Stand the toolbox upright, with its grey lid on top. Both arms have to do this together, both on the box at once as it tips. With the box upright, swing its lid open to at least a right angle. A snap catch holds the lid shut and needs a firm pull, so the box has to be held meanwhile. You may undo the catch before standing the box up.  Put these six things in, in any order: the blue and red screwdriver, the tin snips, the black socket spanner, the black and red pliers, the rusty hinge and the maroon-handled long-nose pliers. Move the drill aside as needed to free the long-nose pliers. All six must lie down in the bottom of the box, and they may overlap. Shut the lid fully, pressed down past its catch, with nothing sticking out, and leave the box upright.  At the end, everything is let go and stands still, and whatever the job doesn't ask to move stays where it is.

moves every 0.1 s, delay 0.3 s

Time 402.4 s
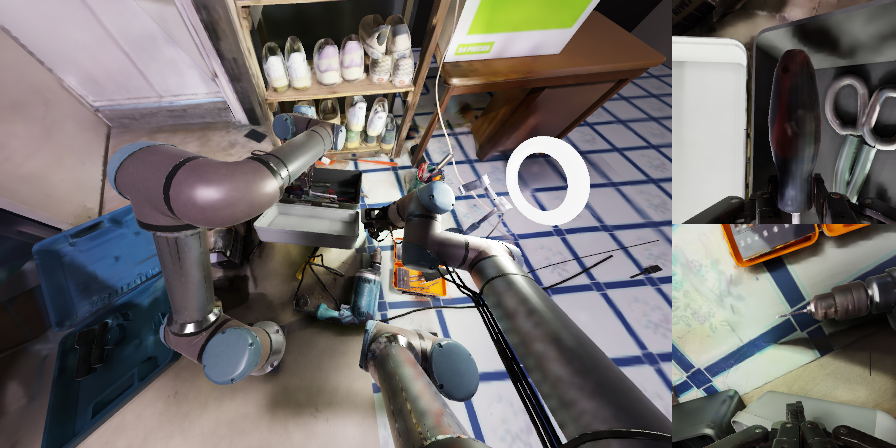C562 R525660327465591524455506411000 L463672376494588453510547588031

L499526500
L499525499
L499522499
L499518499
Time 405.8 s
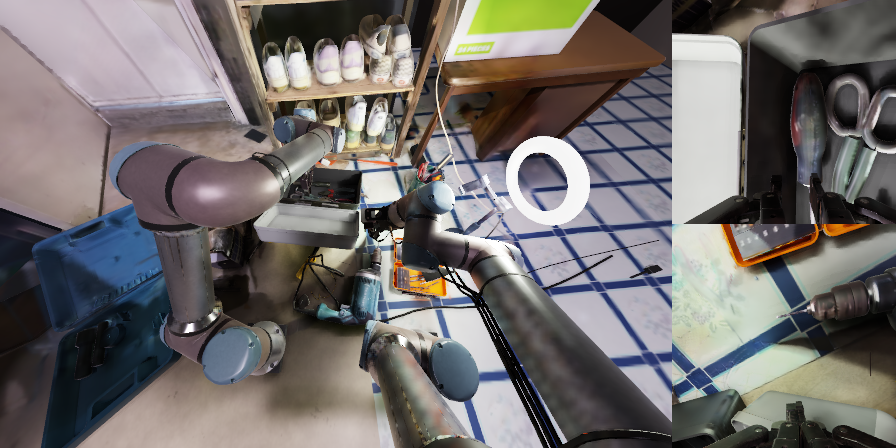C562 R525660327465591524455506411000 L463673376494588453510547588020

L501477501
L501476501
L501475501
L500475500
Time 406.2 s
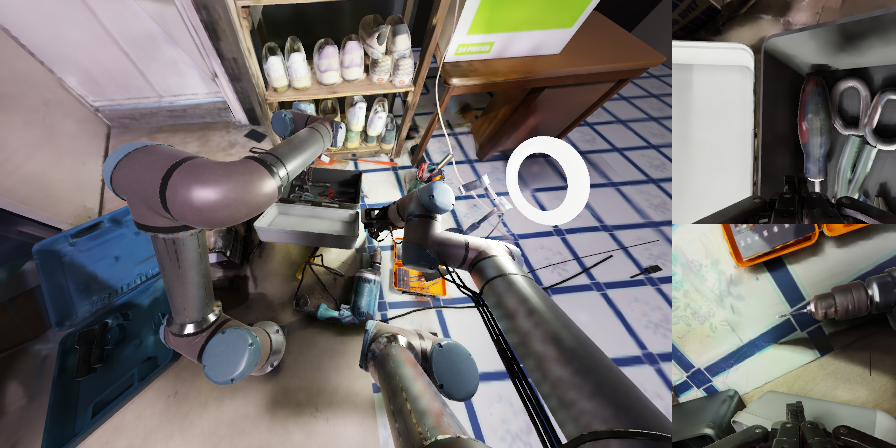C562 R525660327465591524455506411000 L463668376494588453510547588002

L500479500
L500485500
L501491500
L501495501
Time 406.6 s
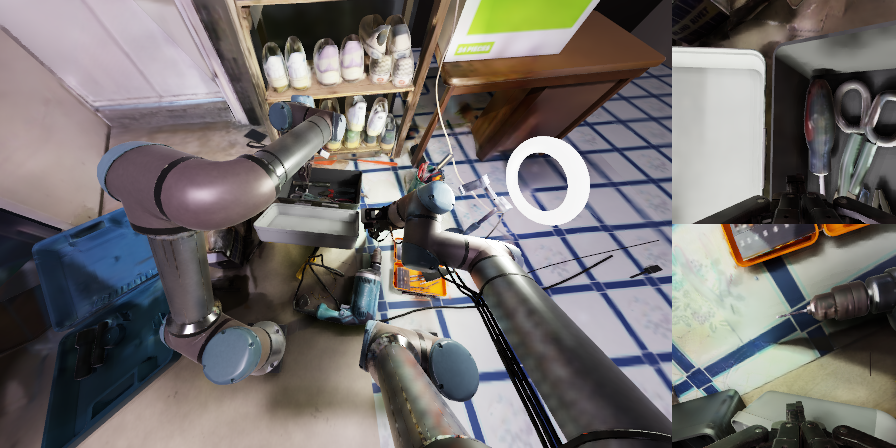C562 R525660327465591524455506411000 L463662376494588453510547588000

L501497501
hold
hold
hold
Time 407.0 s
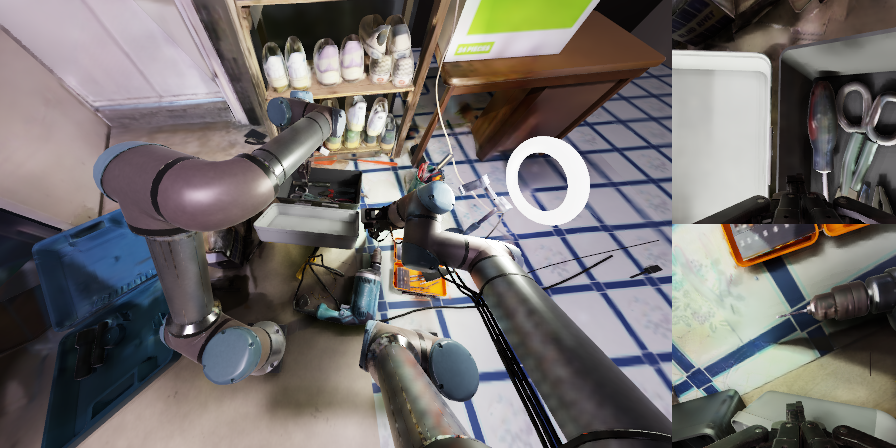C562 R525660327465591524455506411000 L463659376494588453510547588000

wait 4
L495502498500499498500
L483503495501494495500
L465505489502487490500
L444505480504479484500
L427505470507471478500
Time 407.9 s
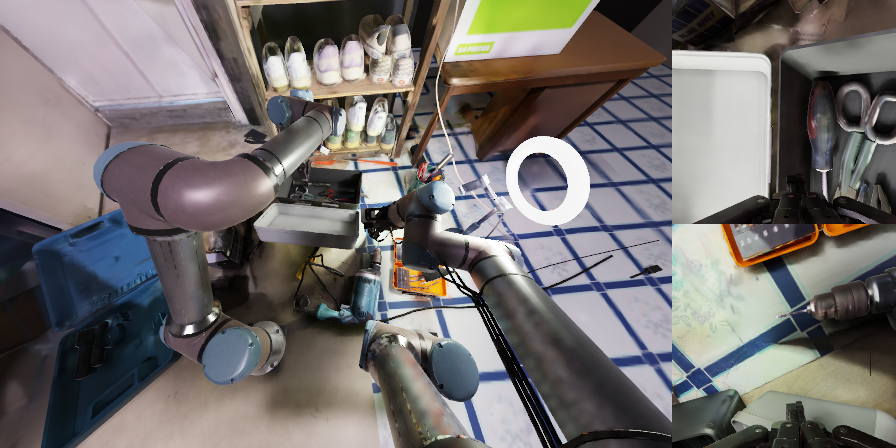C562 R525660327465591524455506411000 L463659376495588453510547588000

L414505459510465473500
L407503448513462470500
L407500438516460469500
L412497430518460469500
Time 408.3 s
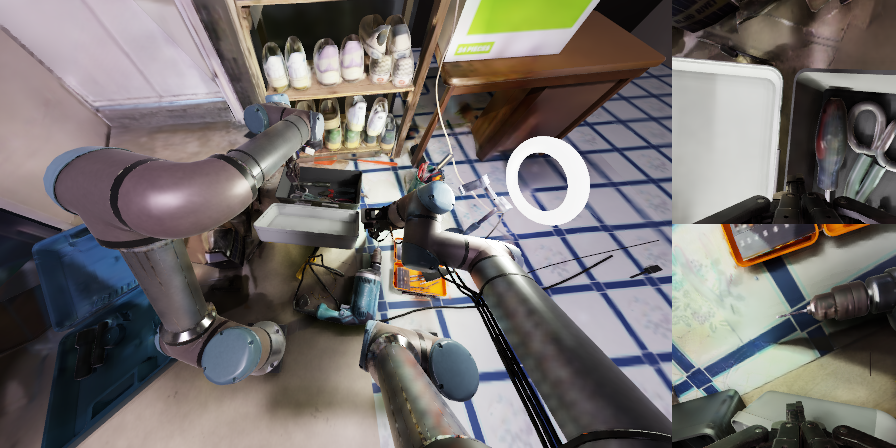C562 R525660327465591524455506411000 L452660372512589456501544590000

L422495426519462471500
L435493428519466475500
L450492435518472479500
L465493449514479485500
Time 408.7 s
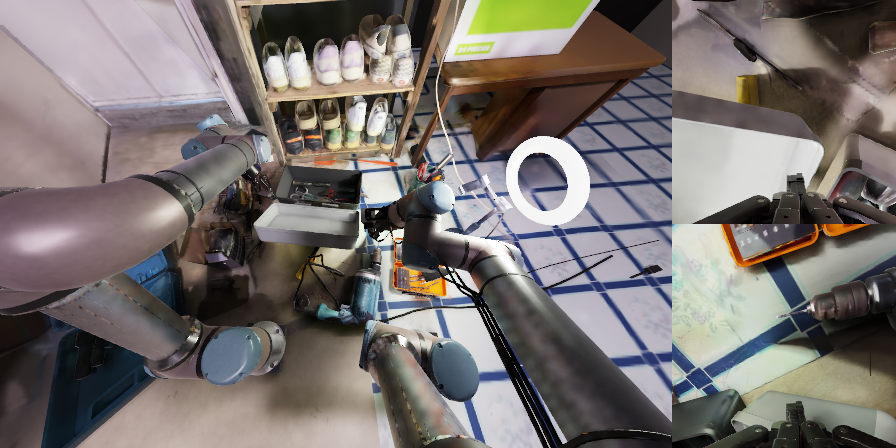C562 R525660327465591524455506411000 L430661359546586477481535592000

L479495466510487491500
L488497479506492495500
L494498489503496497500
L497499494
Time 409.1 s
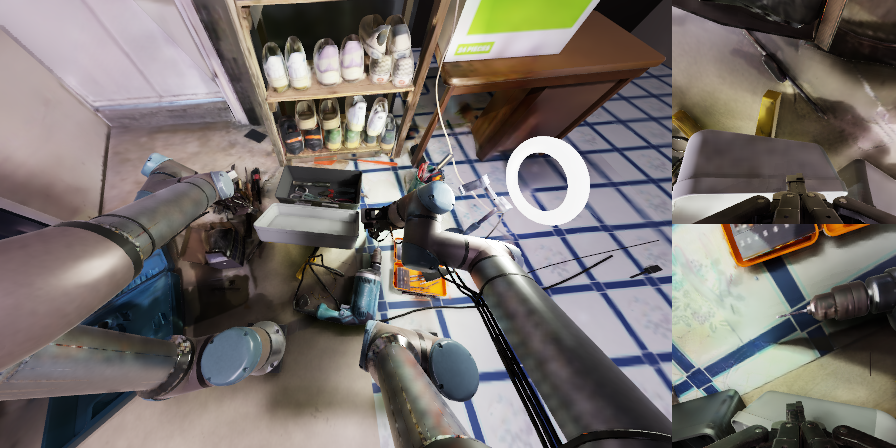C562 R525660327465591524455506411000 L416659344563577502464527589000

L499500497
hold
hold
hold
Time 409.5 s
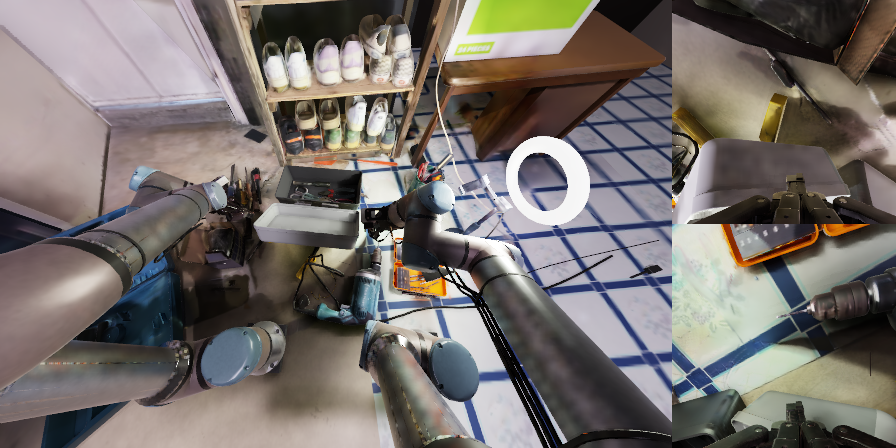C562 R525660327465591524455506411000 L414659340566575508461525589000

hold
hold
hold
R497504501 L503505500
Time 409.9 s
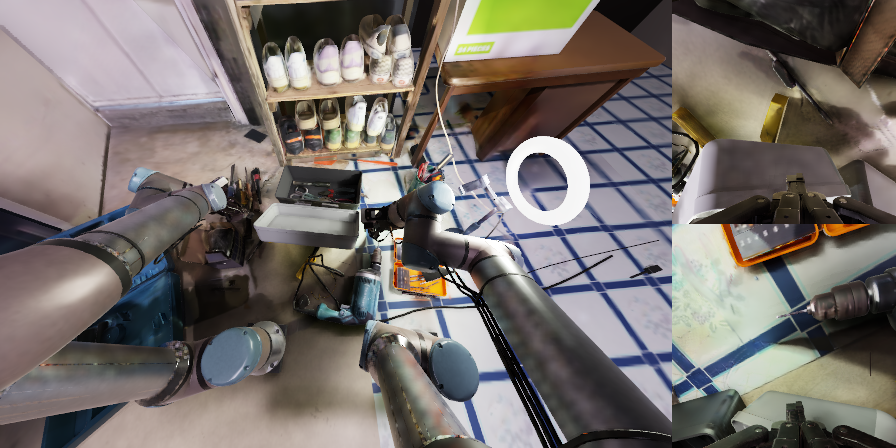C562 R525660327465591524455506411000 L414659340566575508461525588000

R495508501 L506509500
R493511501 L508513499
R491513501 L510516499
R491513501 L510517499
R493511501 L508514499
R493510500 L508513499
R494509500 L507512499
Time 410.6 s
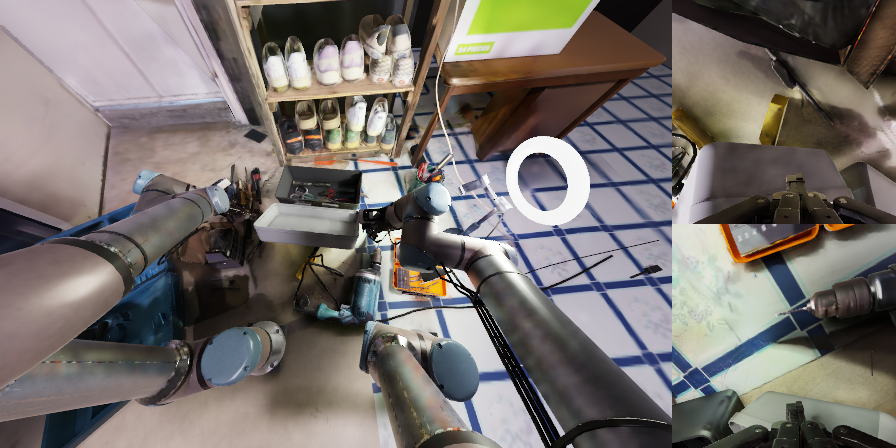C562 R523662328465591524455506411000 L416661339566575509461525589000

R494509500 L507511499
R494509500 L507511499
R494509500 L506510499
R495508500 L506510499
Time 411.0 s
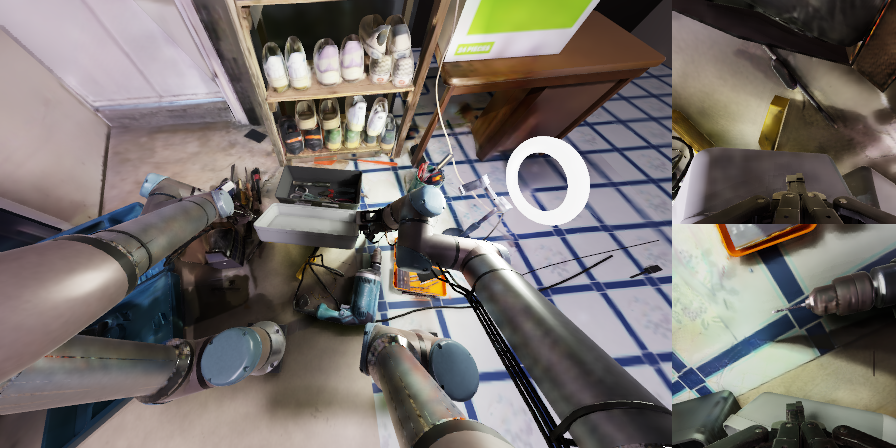C562 R521664328465591524455506411000 L418664339566575509461525589000

R495507500 L505509499
R496507500 L505508500
R496506500 L504508500
R496506501 L504507500
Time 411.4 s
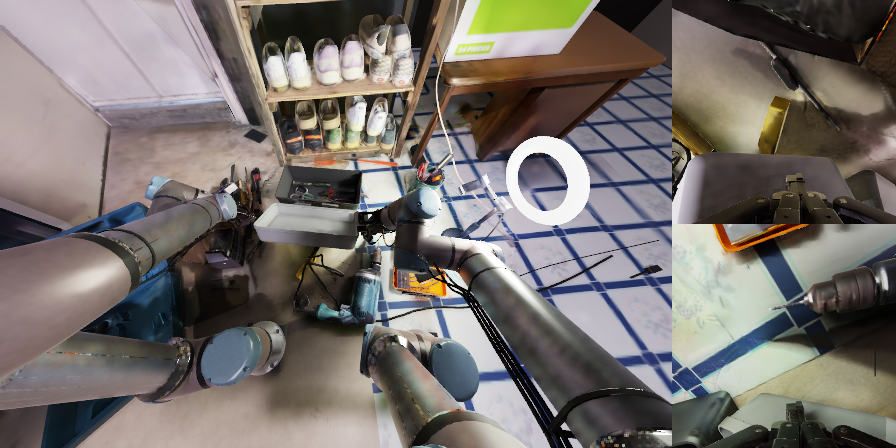C562 R520666328465591524455506411000 L419666339566575509461525589000

R496505500 L504506500
R497505500 L504506499
R497504500 L503505499
R497503500 L503504499
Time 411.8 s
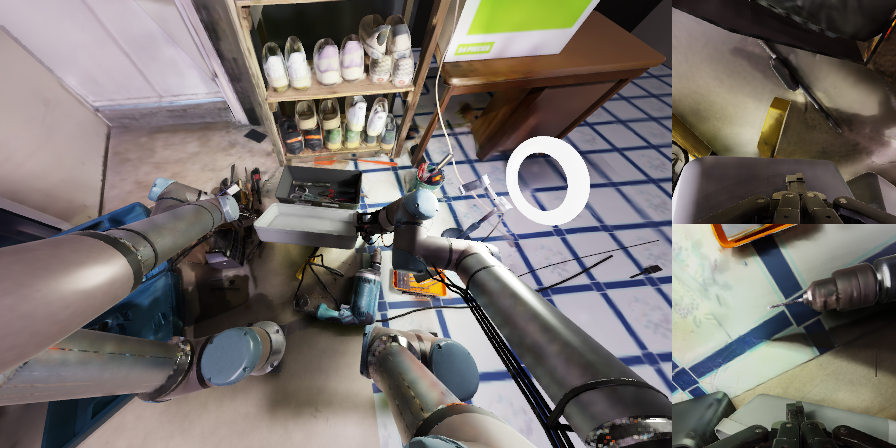C562 R519667328465591524455506411000 L420668339566575509461525589000

R497502500 L504503499
R496502500 L504502500
R497501500 L504502500
R496501500 L504501500
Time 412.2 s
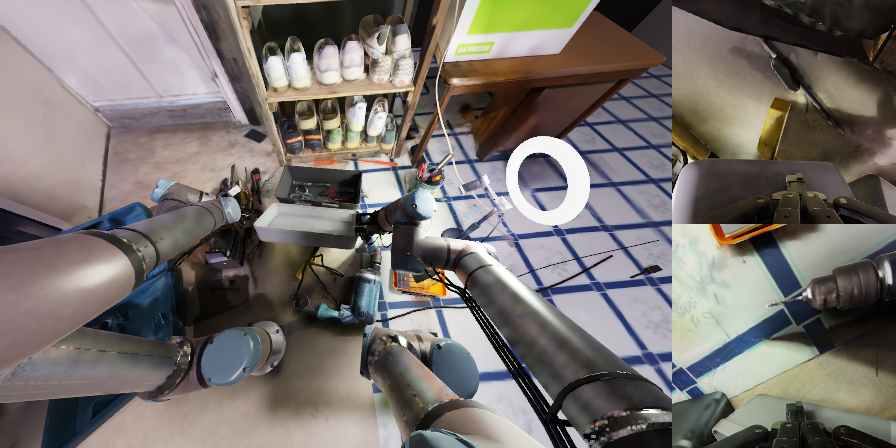C562 R519668328465591524455506411000 L421669339566575509461525589000

R496501501 L504501500
R497500501 L504501499
R497500501 L503501499
R497500501 L503500499
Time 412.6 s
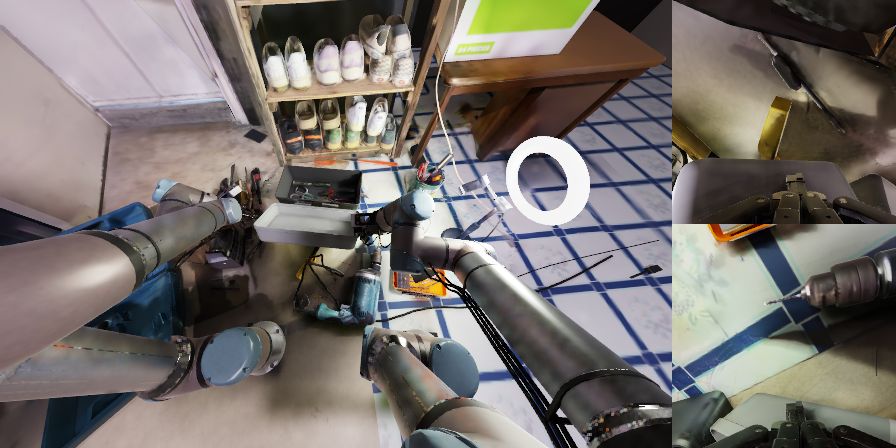C562 R518668328465591524455506411000 L421669339566575509461525589000

R498500501 L503500500
R497500501 L503500500
R497500501 L503500500
R497500501 L503500500
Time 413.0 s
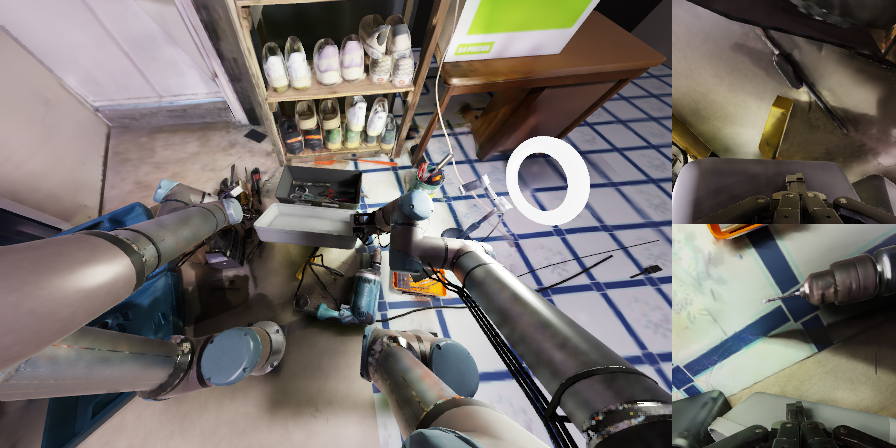C562 R517668328465591524455506411000 L422669339566575508461525588000

R497499501 L503500500
R497499501 L503500500
R497499501 L503500500
R497499500 L503500500
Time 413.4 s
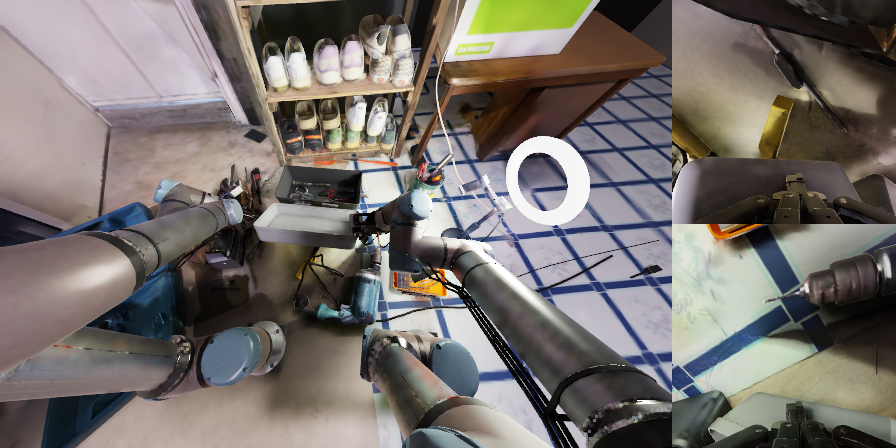C562 R517669328466591524454506411000 L422669339566575509460525588000

R497499500 L503500500
R497499500 L503500500
R497499500 L503500500
R497499500 L503500500
R497499500 L503500500
R497499500 L503500500
R497499500 L503500500
R497499500 L503500500
R497499500 L503500500
R497499500 L502500500
R498499500
R498499500
R498499500
R498499500
R498499500
R498499500
R498499500
R498499500
R498499500
R498499500
R498499500
R498499500
R498499500
R498499500
R498498500 L502498500
R498496500 L502497500
R498493501 L502494501
R498490502 L502491501
R498487503 L502487503
R498484504 L502484504
R499481505 L502481505
R499479506 L503479507
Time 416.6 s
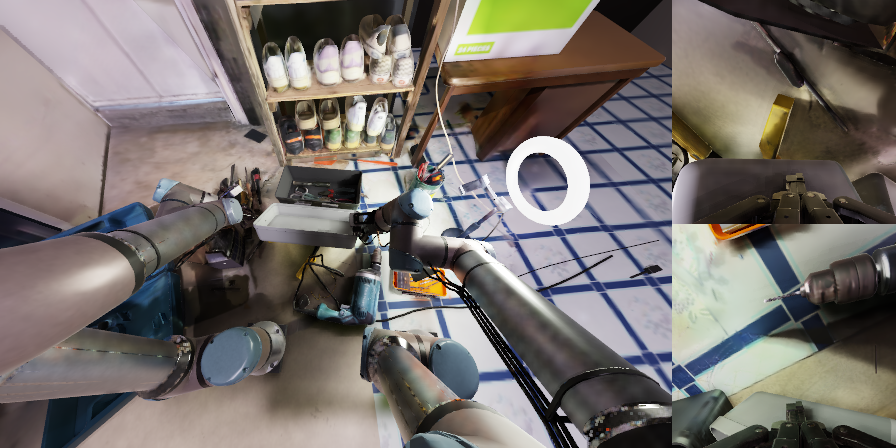C562 R517667328466591524454506411000 L422669339566575509460525588000

R499482505 L503482506
R499482506 L503481507
R499481508 L503481508
R499482508 L503481509
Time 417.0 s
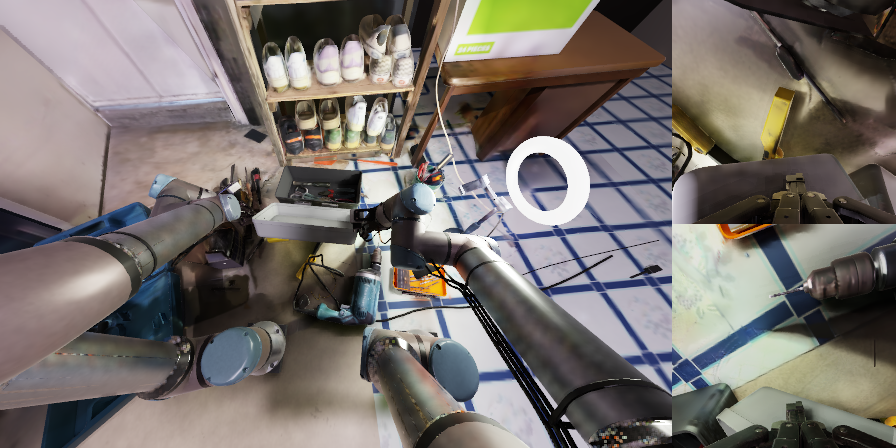C562 R517663329465591524454506411000 L422665340566575508460525588000

R499480510 L503480511
R500480511 L503479512
R500481511 L503481512
R500481512 L503481513
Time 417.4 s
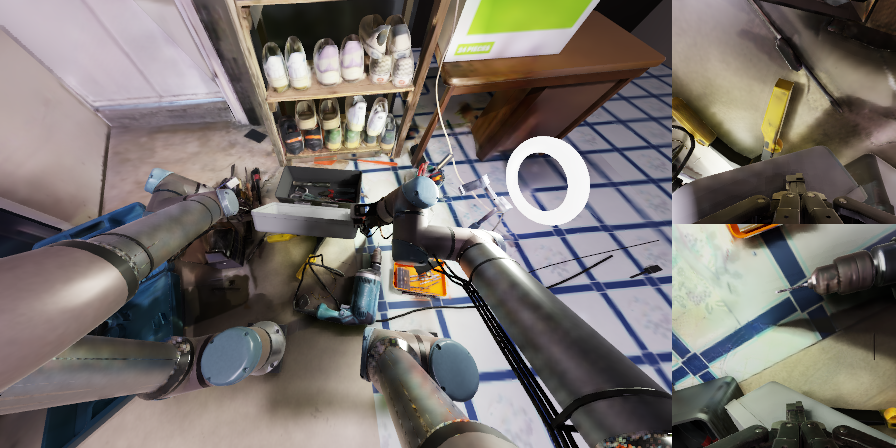C562 R517659331465591524454506411000 L423661341566575508460525588000

R500481514 L504481514
R500482514 L504482514
R500483515 L504482516
R500483516 L504483517
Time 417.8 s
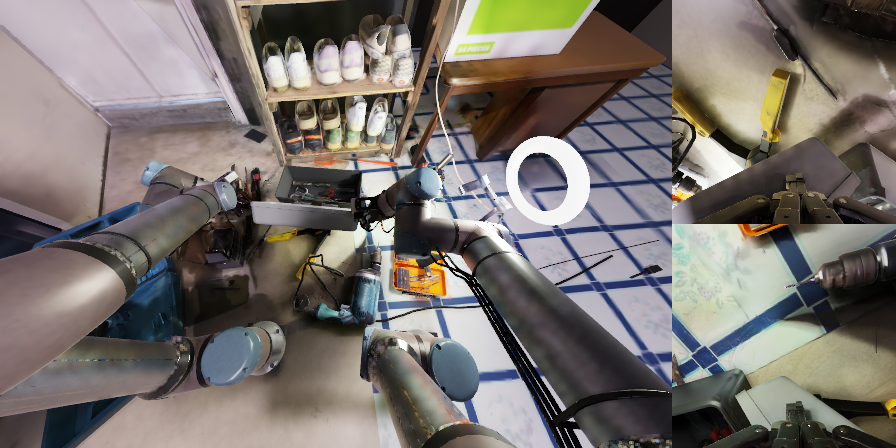C562 R518655334465591524454506411000 L423656344566575508460525588000

R500485515 L504484516
R500486517 L504485517
R500486518 L504486518
R500488517 L504488518
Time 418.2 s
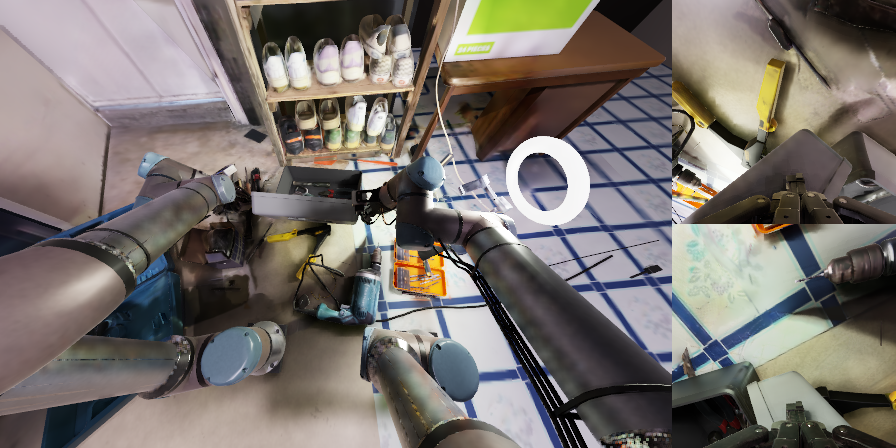C562 R518651337465591524454506411000 L423652347566575509460525588000

R501488518 L504488519
R501489519 L505489520
R501490519 L504490519
R501491520 L505491521
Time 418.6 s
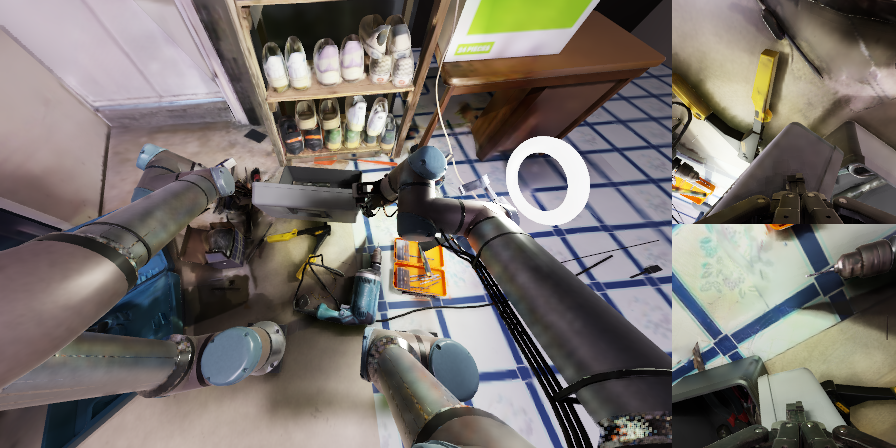C562 R519648341465591524454506411000 L424649351566575509460525588000

R501491521 L505492522
R501492520 L505493521
R501493521 L505494522
R501494522 L505495522
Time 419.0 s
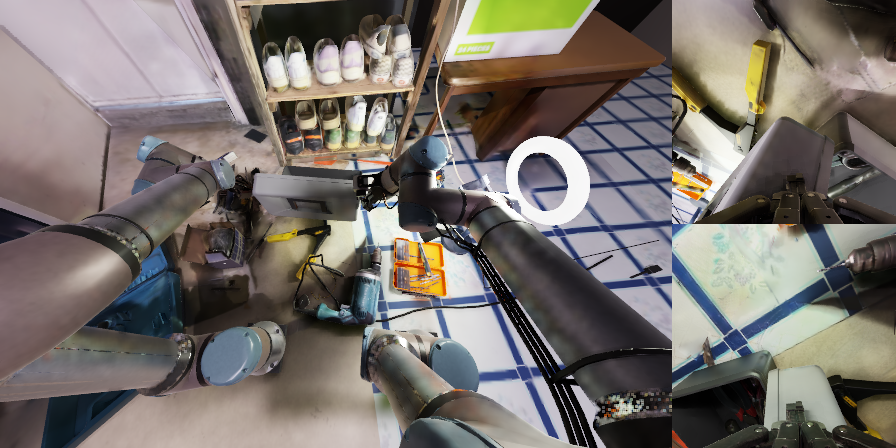C562 R519645346465591524454506411000 L424646356566575509460525588000

R501495521 L505495521
R501497521 L505496522
R501497522 L505497522
R501498521 L505498521
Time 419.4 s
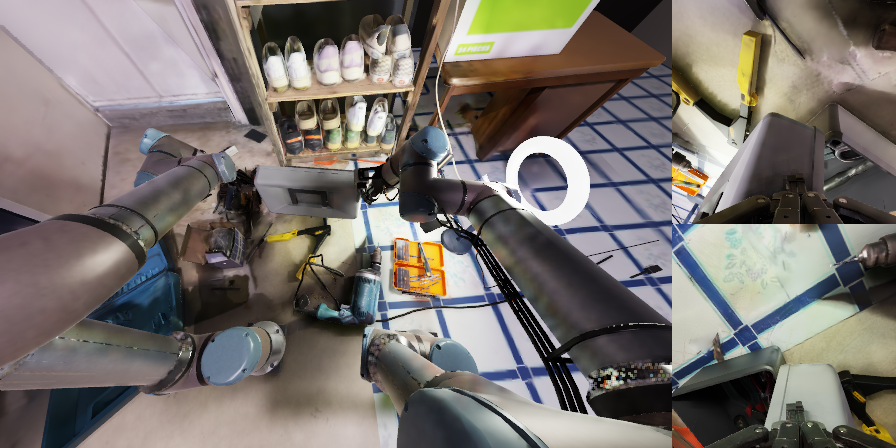C562 R520643351465591524454506411000 L425644361566575509460524588000

R501499522 L505499522
R501500523 L505500523
R501501521 L505501522
R501502522 L505502523
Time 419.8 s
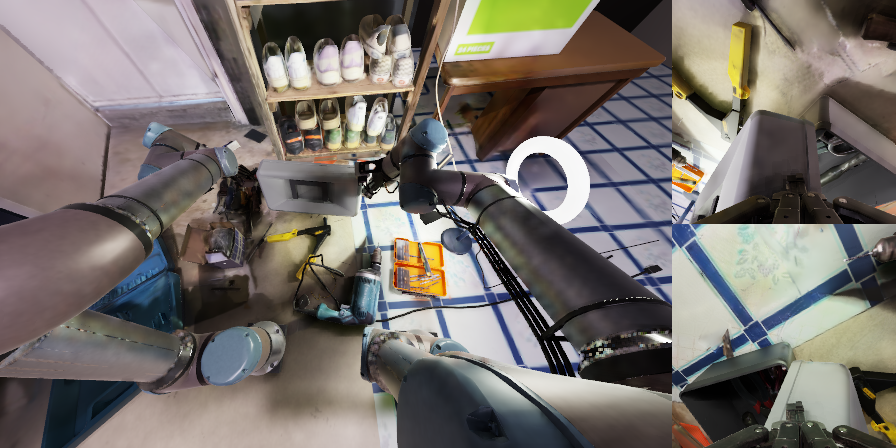C562 R520643356465591524454506411000 L426644366566575509460525588000

R501503522 L505503523
R501503521 L505504522
R501505522 L505505522
R501506522 L505506523
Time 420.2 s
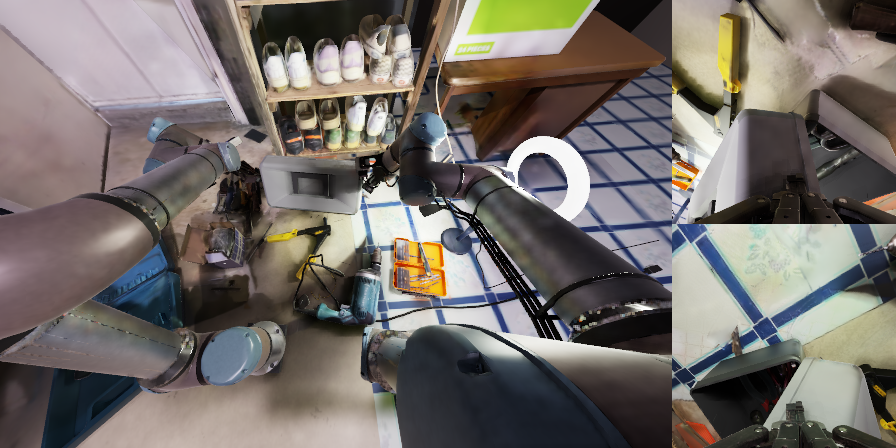C562 R521643361465591524454506411000 L426644371566575509460525588000

R500506521 L504506522
R500507521 L504508522
R500509522 L504509522
R500509520 L504509521
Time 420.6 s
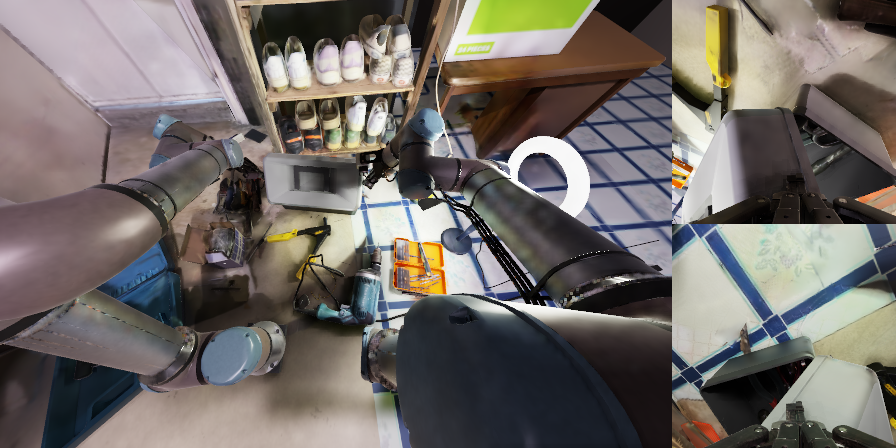C562 R521644366465591524455506411000 L427645376566575509460525588000

R500510520 L504510521
R500512520 L504511521
R500512519 L504512519
R500513519 L504513519
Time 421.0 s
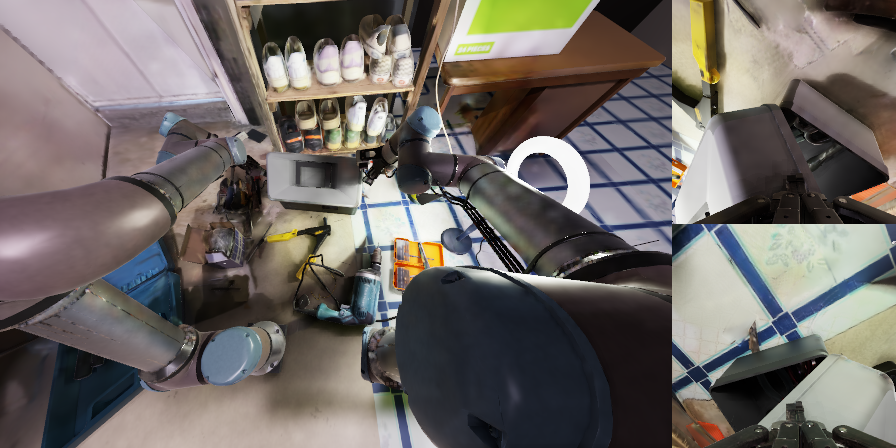C562 R522645371465591524454506411000 L427647381566575509460525588000

R500514518 L504514519
R500514517 L504514518
R500514516 L504515517
R500514515 L504514516
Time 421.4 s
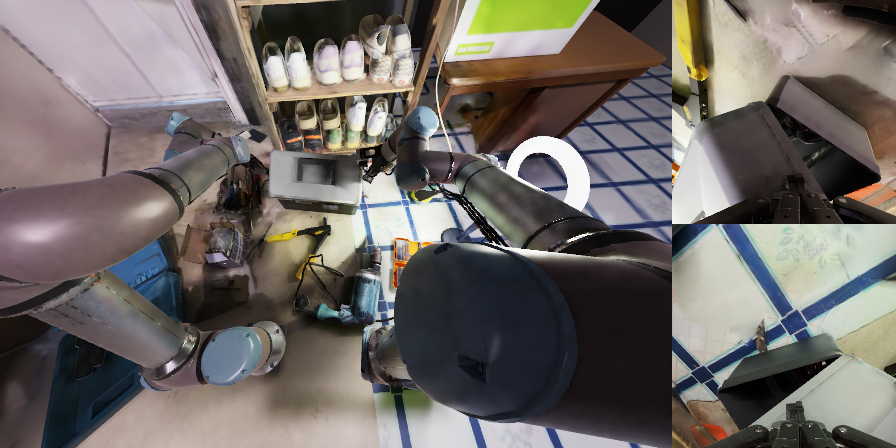C562 R522648376465591524454506411000 L428649386566575509460525588000

R500514513 L504514514
R499513511 L504513512
R499512510 L503512511
R499511509 L503511509
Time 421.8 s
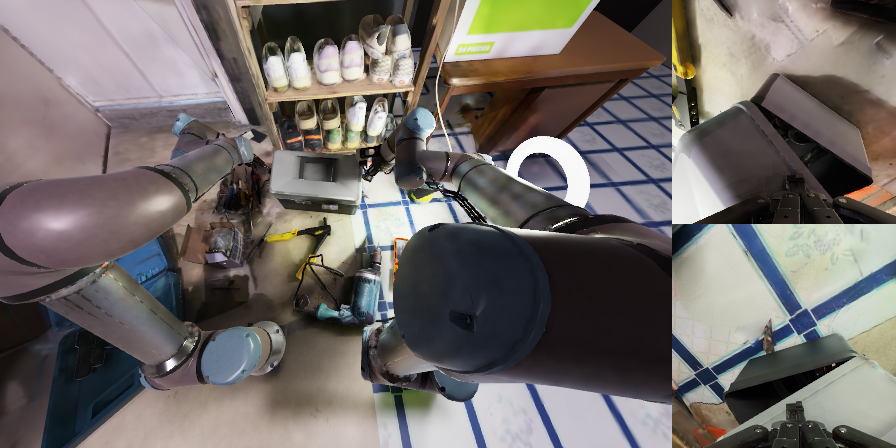C562 R523651380465591524454506411000 L428652390566575509460525588000

R499511508 L503511508
R499509507 L503509507
R499509506 L503509506
R499508505 L503508506
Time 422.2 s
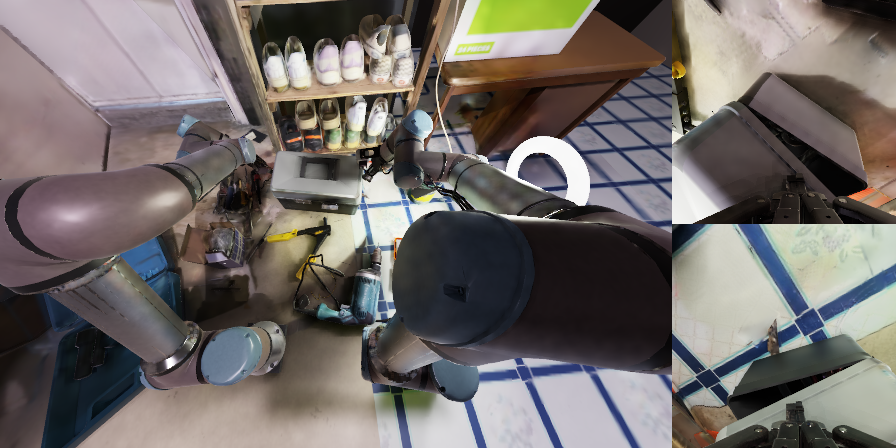C562 R523654382465591524454506411000 L429655392566575509460525588000

R498507504 L502507505
R498506504 L502507505
R498506503 L502507504
R498505503 L502505504
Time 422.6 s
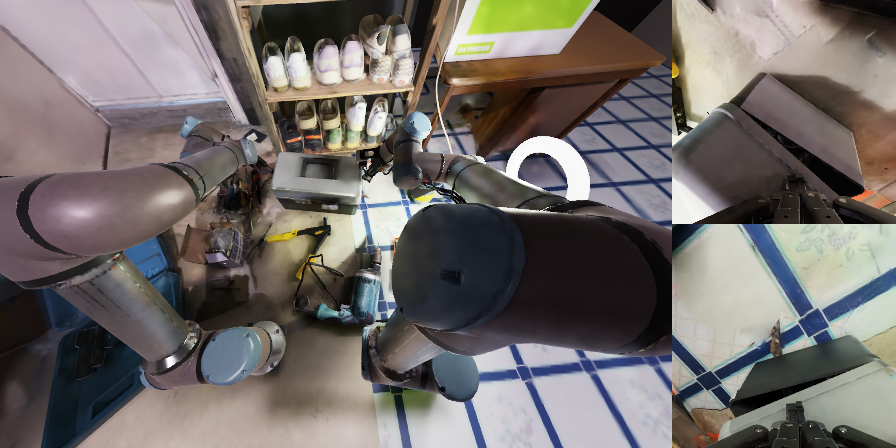C562 R523656383465591524454506411000 L429657394566575509460525588000

R498505502 L502505503
R498505502 L502505503
R498504502 L502504503
R498504502 L502504503
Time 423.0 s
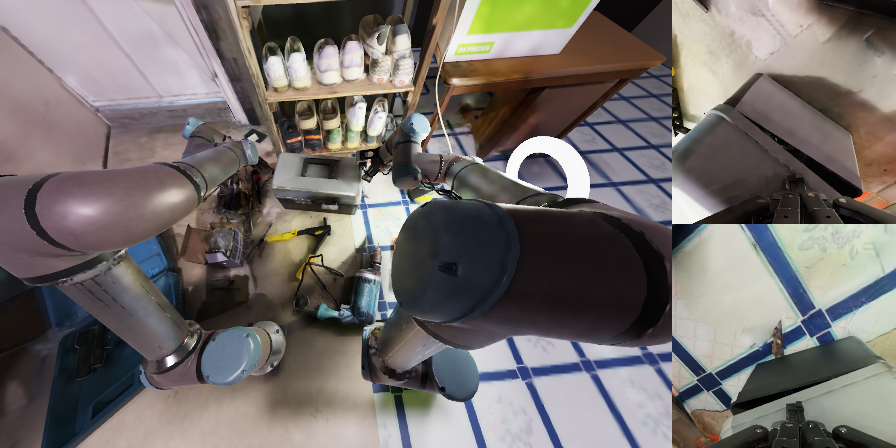C562 R523657384465591524454506411000 L429659394566575509460525588000

R498504502 L502504503
R498503501 L502503502
R498503501 L502503502
R498504501 L502504502
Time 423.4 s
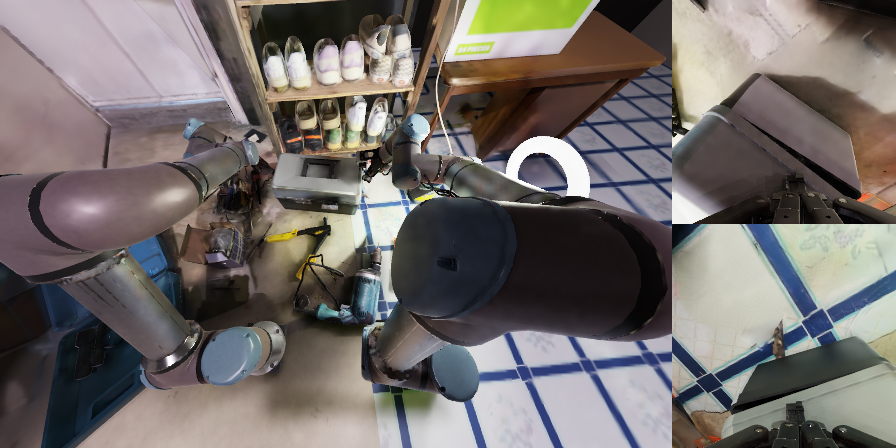C562 R523658385465591524454506411000 L429660395566575509460525588000

R498504501 L502504502
R498504501 L502504502
R498504501 L502504502
R498504501 L502504502
R498504501 L502504502
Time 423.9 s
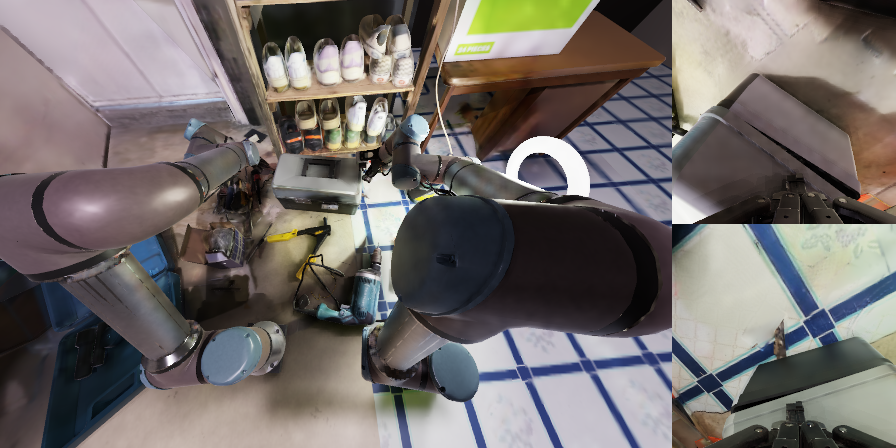C562 R523659385465591524454506411000 L429660395566575509460525588000

R498505501 L502504502
R498504501 L502504502
R498504501 L502504502
R498504501 L502504502
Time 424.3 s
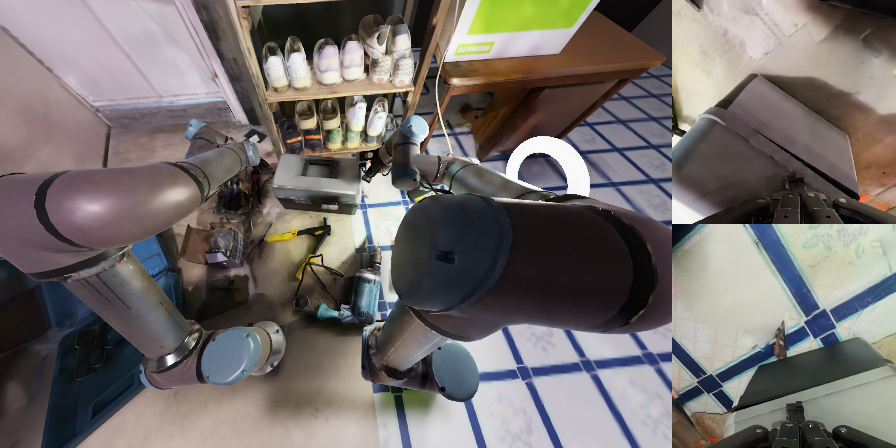C562 R523660385465591524454506411000 L429661396566575509460525588000

R498504501 L502504502
R498503501 L502503501
R498502501 L502502501
R498501501 L502501501
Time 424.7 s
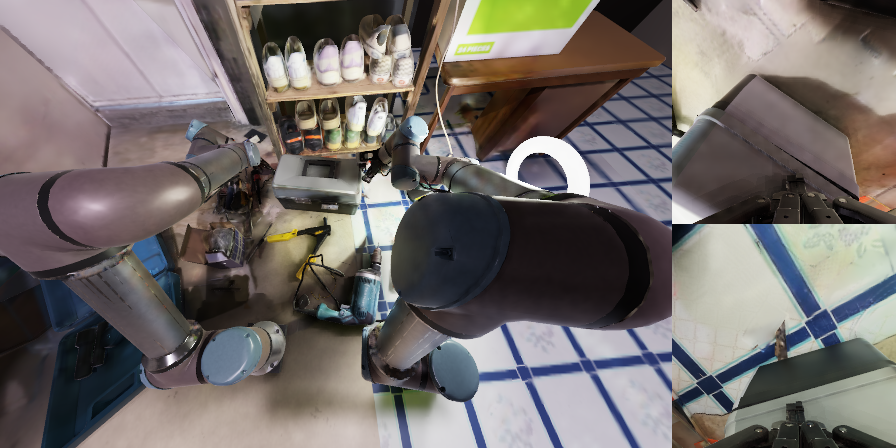C562 R524660386465591524454506411000 L429662396566575509460525588000

L502501501
L502501501
hold
hold
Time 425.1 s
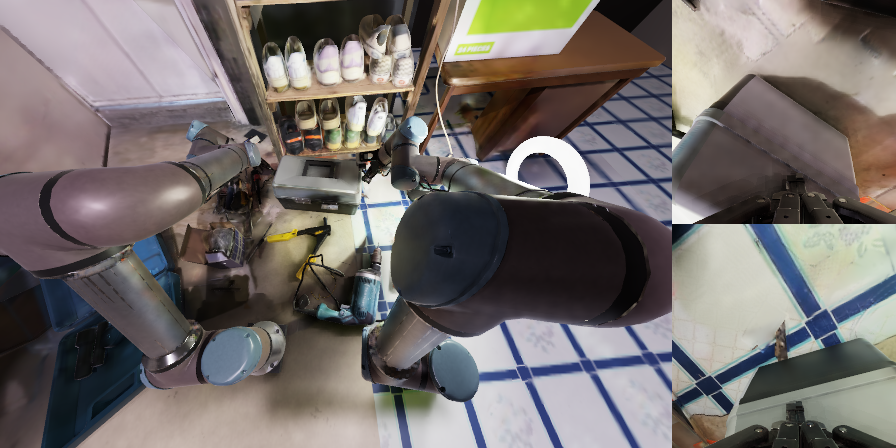C562 R523661386465591524454506411000 L429662396566575509460525588000

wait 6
R504500499 L496500501
R510500498 L490500502
R512494498 L488494502
R514489498 L485489502
R513483498 L486484502
R512479498 L488480501
R512477499 L489477501
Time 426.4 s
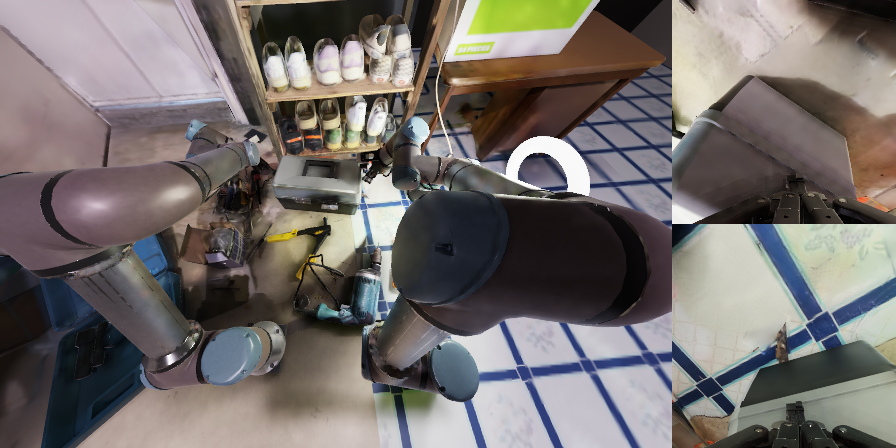C562 R525661386465591524455506411000 L428662397566575508461525589000

R511476499 L489476501
R509480499 L491480501
R508479499500500500521 L491480501500500500522
R508479498500500500521 L492479500500500500522
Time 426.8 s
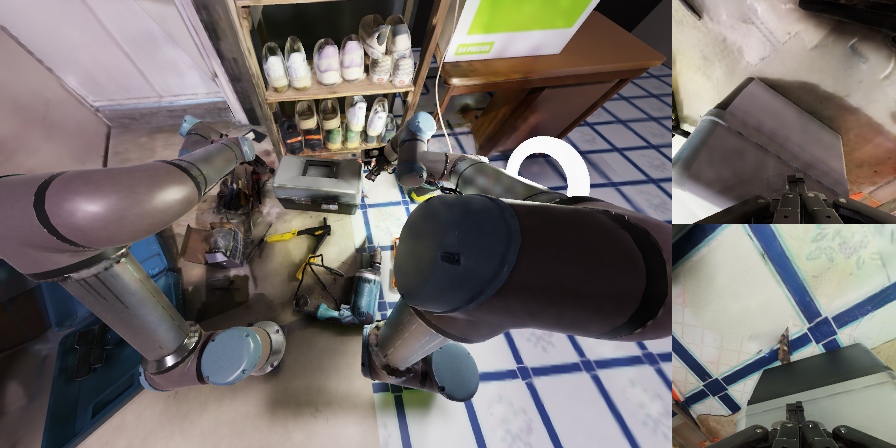C562 R528657385465591523455505411000 L425658397566575508461525588000

R508477497500500500521 L492477500500500500522
R508477497500500500521 L492477499501500500522
R508476496500500500536 L492476498501500500531
R507476496500500500523 L492476498501500500522
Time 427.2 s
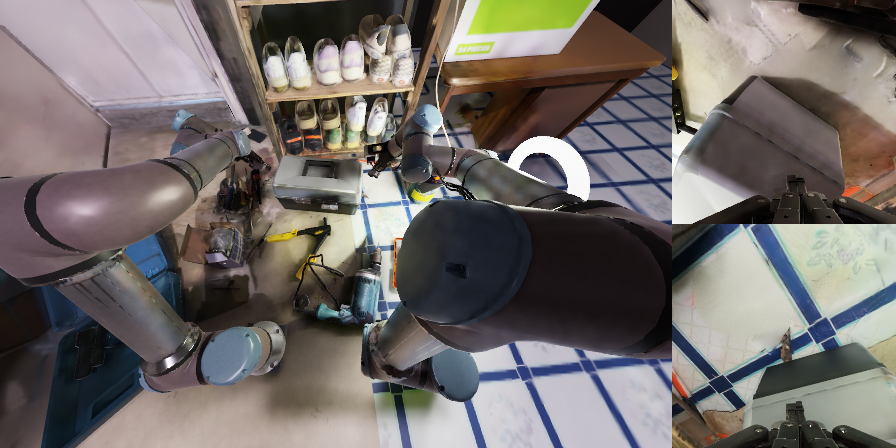C562 R530652385465591523455505411004 L423653397566575508461525588006

R506479496500500500522 L493479498500500500522
R506479496500500500540 L493479498500500500540
R506479496500500500537 L493479497500500500532
R505482497501500500523 L494482497500500501522
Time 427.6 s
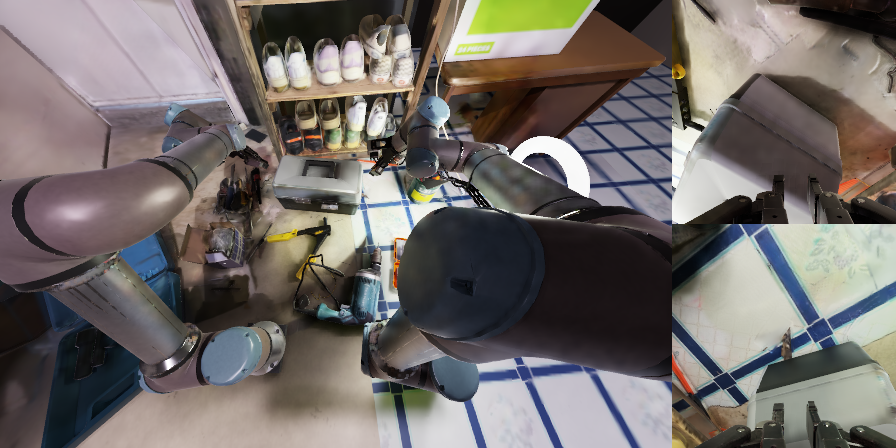C562 R531647384465591523455505411025 L421648397566575508461525589028

R505481496501500500540 L493480497500500501540
R506480496501500500537 L493479497500500501532
R505482496500500500524 L493482498500500500523
R504486497500500500522 L495487498500500500522
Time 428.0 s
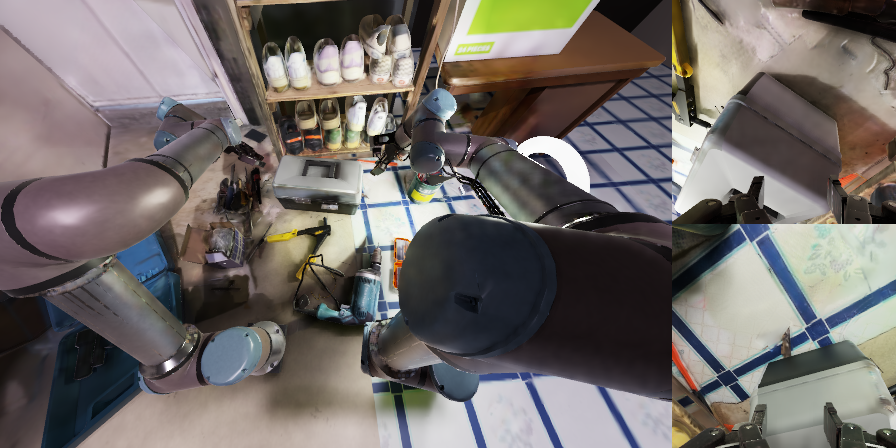C562 R533642383465591523455505411056 L420643396566575508461525589060

R503491498500500500515 L496491499500500500510
R502494499 L498495499
R501496500 L499496500
R501497500 L499497500
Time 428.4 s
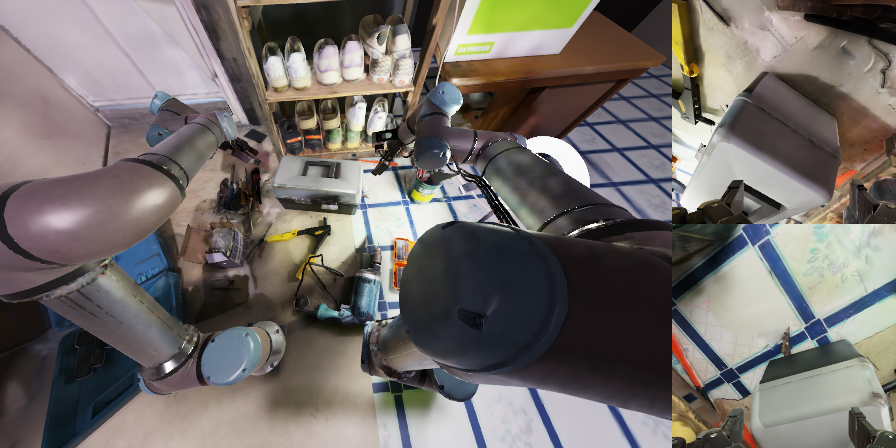C562 R534639382465591523455505411086 L419640395566575508461525588087

R501498500 L499498500
hold
hold
hold
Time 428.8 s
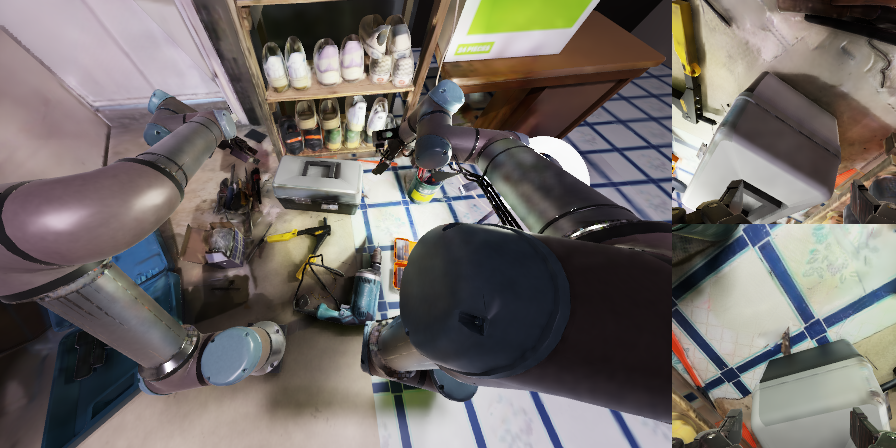C562 R534638382465591523455505411087 L418639395566575508461525588088

hold
hold
hold
hold
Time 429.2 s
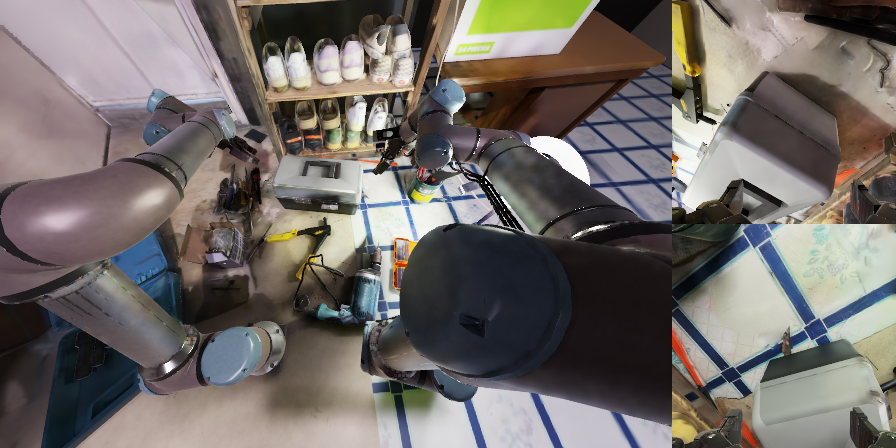C562 R534637382465591523455505411087 L418638395566575508461525589088

hold
hold
hold
hold
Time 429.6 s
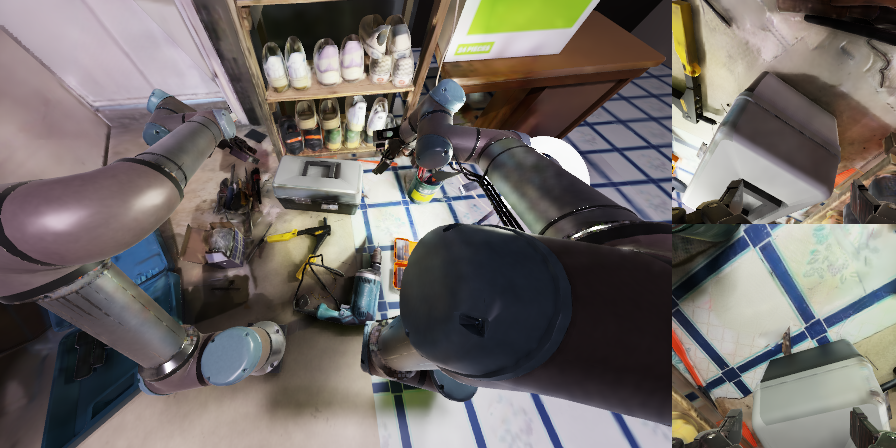C562 R534637382465591523455505411087 L418638395566575508461525589088

hold
hold
hold
hold
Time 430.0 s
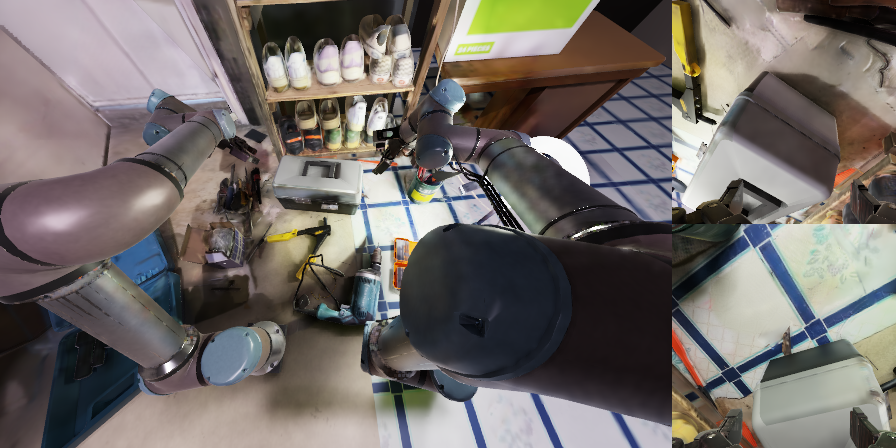C562 R534637382465591523455505411087 L418638395566575508461525589088

done
